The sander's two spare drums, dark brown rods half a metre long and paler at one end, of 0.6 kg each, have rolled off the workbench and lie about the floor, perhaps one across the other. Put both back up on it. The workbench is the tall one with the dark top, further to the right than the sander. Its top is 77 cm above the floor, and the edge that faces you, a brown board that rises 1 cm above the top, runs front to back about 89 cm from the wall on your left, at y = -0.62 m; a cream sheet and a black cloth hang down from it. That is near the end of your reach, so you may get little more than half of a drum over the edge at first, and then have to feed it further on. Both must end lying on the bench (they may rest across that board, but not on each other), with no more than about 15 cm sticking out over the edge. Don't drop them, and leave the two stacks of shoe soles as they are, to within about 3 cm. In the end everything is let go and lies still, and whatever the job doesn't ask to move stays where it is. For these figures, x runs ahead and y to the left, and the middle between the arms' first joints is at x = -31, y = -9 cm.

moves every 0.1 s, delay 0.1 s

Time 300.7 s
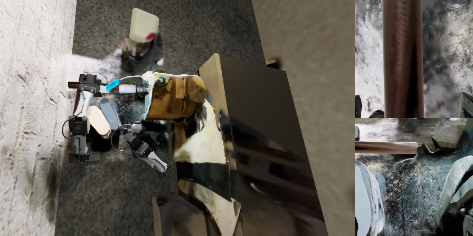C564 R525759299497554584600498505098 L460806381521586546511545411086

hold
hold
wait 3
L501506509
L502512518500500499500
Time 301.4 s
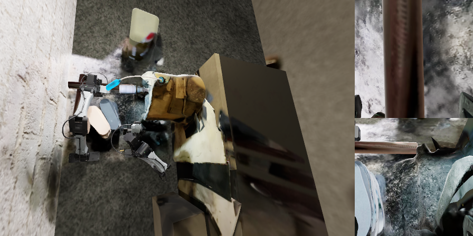C564 R525759299497554584600498505098 L460806382522586546511545411086

L506526522
L509536521
L511537518
L511534516
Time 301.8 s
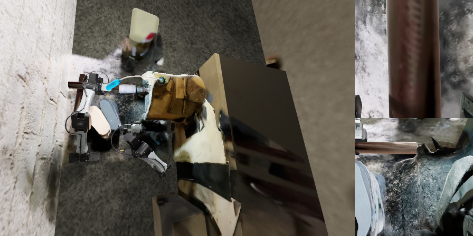C564 R525759299497554584600498505098 L463819390523586546509545411086

L507524512
L504517510
L501508506
L499502504
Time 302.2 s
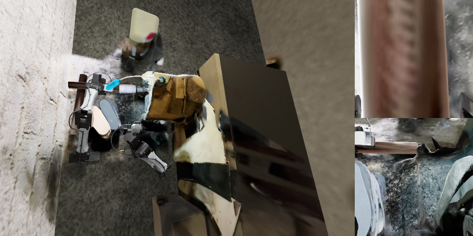C564 R525759299497554584600498505098 L465825393524586545509544411086

L498499502
L498499501
hold
L498501500
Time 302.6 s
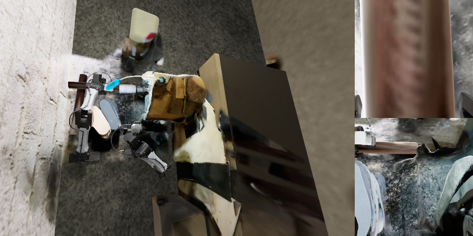C564 R525759299497554584600498505098 L465824393524586546509545411086

L498501500
L498500500
hold
hold
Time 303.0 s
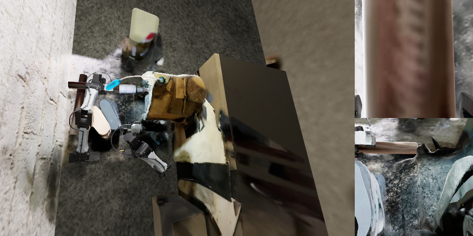C564 R525759299497554584600498505098 L465824393523586546511545411086

L499500500500499501460
L499500500500500500460
L499500500500500500460
L499500500500500500460
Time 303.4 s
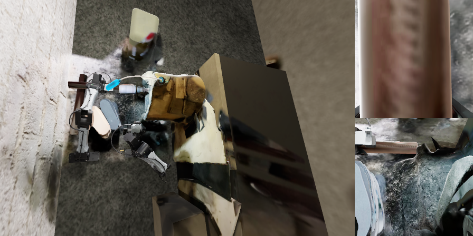C564 R525759299497554584600498505098 L465825393523586546511544411055

L499500500500500500460
L499499500500500500460
L499494500
L499489500
L499480501
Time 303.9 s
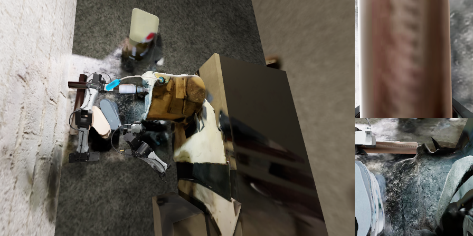C564 R525759299497554584600498505098 L465825393522586545511543411055

L500471502
L500460505503501500490
L500450507506501500490
L501445510509501499490
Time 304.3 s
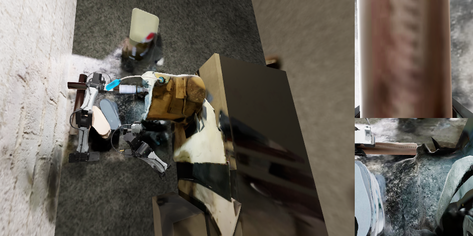C564 R525759299497554584600498505098 L464823391521590538512536408055

L503443511510501498490
L504452510509502498490
L503463509508502498490
L503472507507502498490
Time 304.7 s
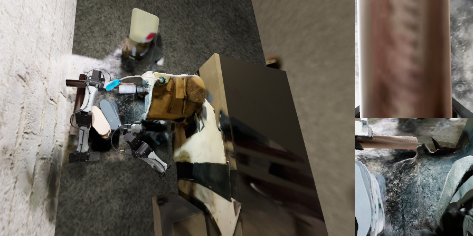C564 R525759299497554584600498505098 L464815392520589541512540409055

L503475504506502498490
L503474504506502498490
L503472504507502498490
L503472504507502498490
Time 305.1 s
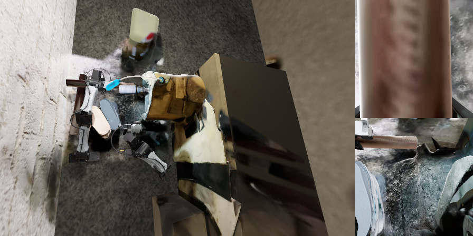C564 R525759299497554584600498505098 L464816392520589541512539409055

L503473504506502498490
L503474504506501498490
L503476503505501498490
L501484500503500498490
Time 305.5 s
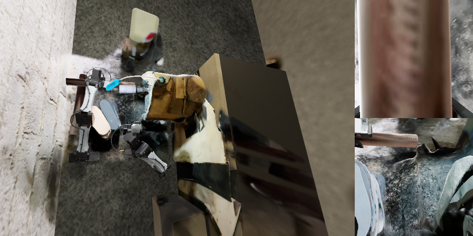C564 R525759299497554584600498505098 L465813394522588543511542410055

L500486500
L500488500
L500493500
hold
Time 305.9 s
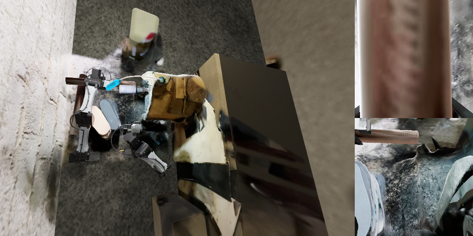C564 R525759299497554584600498505098 L465808394523586546511545411055

L499505499
L499507499
L500507499
L499507498
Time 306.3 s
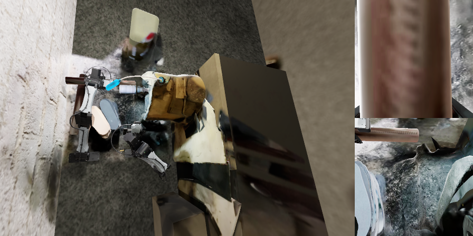C564 R525759299497554584600498505098 L465807394523585547511545412055

L499507498
L499507498
L500504499
L500503499
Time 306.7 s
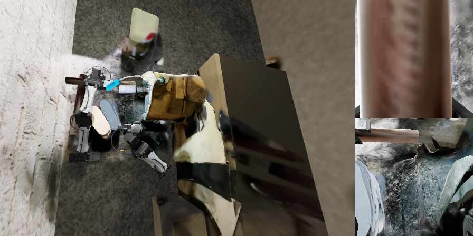C564 R525759299497554584600498505098 L465809394523586546511544411055

L499502500
L499502500
R486492505505496502488 L502492501501500498490
R473484510510492504488 L504482501503500495490
R460471515516489505494 L507467502507500491490
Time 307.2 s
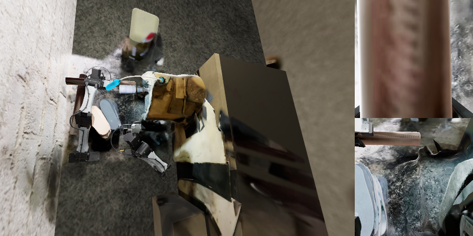C564 R521755300491549587600504508087 L465809394523586545512544411055

R456464517519487503500 L509452503510500487490
R463451516522487501500 L511435502512500484490
R473442514524487499500 L510424501514500481490
R481434510526487497500 L506417500515500479490
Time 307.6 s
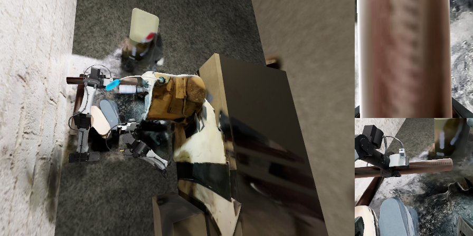C564 R507738306474522594596514523087 L469795395533577554518551416055

R484428508528487497500 L503414498515501477490
R485423505529487497500 L500416494515502477490
R483420501530487497500 L500417492515503477490
R481421498531486497500 L500419487513504478490
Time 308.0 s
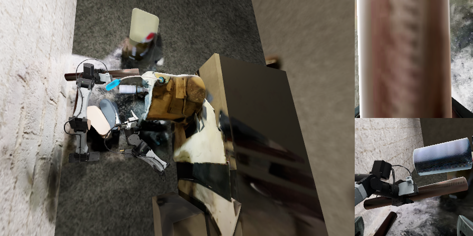C564 R504714309466491594593510535087 L468769396546557568531562428055

R481423496532487498500 L500420484513505478490
R480426494532487498500 L501420482514506479490
R480427492532487498500 L500419478514507479490
R480429490533488498500 L500421474513508480490
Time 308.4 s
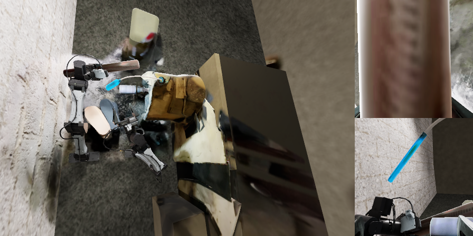C564 R500690310460458581589501545087 L467744393557533575542567438055

R481431488534488499500 L500423473512509481490
R483438486531489499500 L498426472511508482490
R484445486529490498500 L497427472512508482490
R486457488524492498500 L495423471513507482490
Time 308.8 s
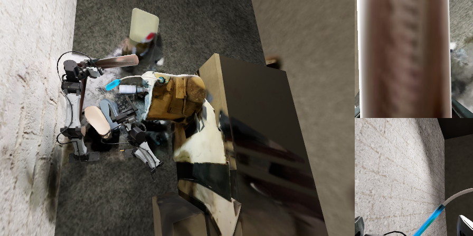C564 R495671309456433559585489552087 L467721386567509574550568447055

R491462486521493499500 L494422467512507482490
R495475487514496498500 L495425463511507484490
R497485490509497498500 L496426462512507484490
R500490492506499499500 L499427457515507486490
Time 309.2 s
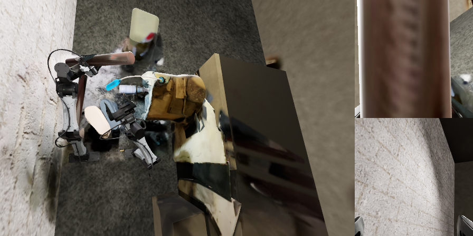C564 R492664307452425546582481554087 L467698377573486566555569453055

R502490493505500500500 L501429454515508487490
R502491495504500500500 L506435449516508489490
R502491495504500500500 L508440449516508489490
R502493496 L511449451515508490490
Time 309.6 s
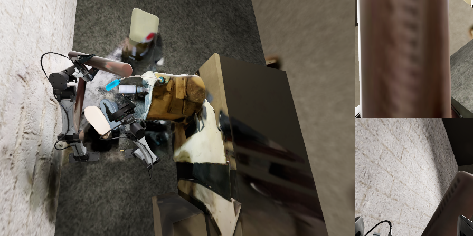C564 R493662306452424544581479554087 L470676358580466550554576464055

R501496497 L512457456513508490490
R501498499 L513467465511507489490
L512473473509506488490
L507478482506504487490
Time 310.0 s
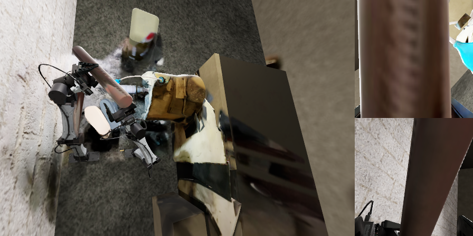C564 R493661306452423542581478554087 L479662335586457527549584478055

L504481491503503487490
L500486502499501487490
L498489510498501487490
L495491518496499487490
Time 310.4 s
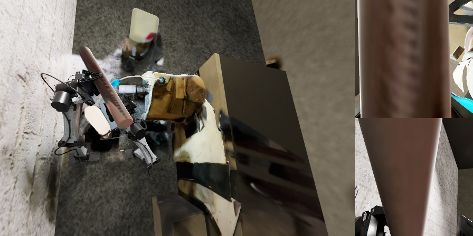C564 R493661306452423542581478554087 L483659327587455518548586482055

L493493523494498487490
L491493526493497487490
L491493526494497487490
L491493526494496487490
